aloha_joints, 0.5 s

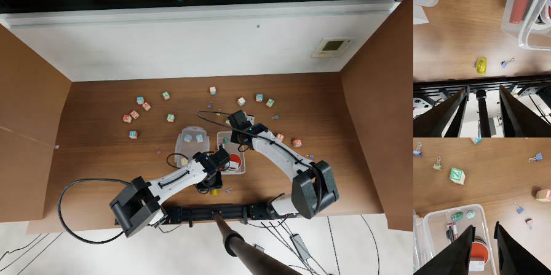R joints 26 92 61 -42 16 38, 324 -141 113, 36 -12 -92, -24 -97 2, 31. L joints -55 91 55 -55 19 -59, 103 7 88, -28 -17 -94, 10 -98 15, 46. Camera 15 41 918, 36 -2 -93, -5 -100 0
[-0.964, 1.585, 0.952, -0.958, 0.325, -1.024, 0.48, 0.455, 1.609, 1.067, -0.735, 0.280, 0.667, 0.32]

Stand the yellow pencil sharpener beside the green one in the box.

[-0.986, 1.661, 0.922, -0.867, 0.337, -1.055, 0.48, 0.456, 1.598, 1.102, -0.747, 0.277, 0.669, 0.31]
